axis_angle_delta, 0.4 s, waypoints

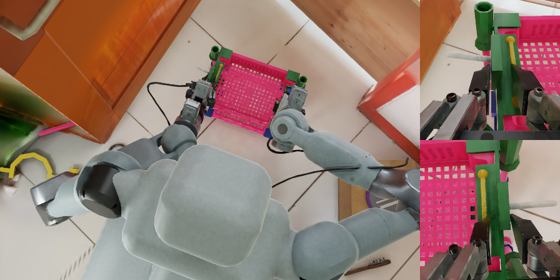R 424 -98 216, 42 1 -91, 3 -100 0, 22. L 417 157 217, 83 1 -55, 2 -100 1, 22. Camera 1 -3 1792, 15 6 -99, 37 -93 0

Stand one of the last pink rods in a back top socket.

right position: 0.0 -0.2 0.1; rotation: -0.73 -0.36 -0.58 0.3; gripper: 2.3
left position: -0.7 0.5 2.8; rotation: 0.74 -0.15 0.65 0.6; gripper: 2.3
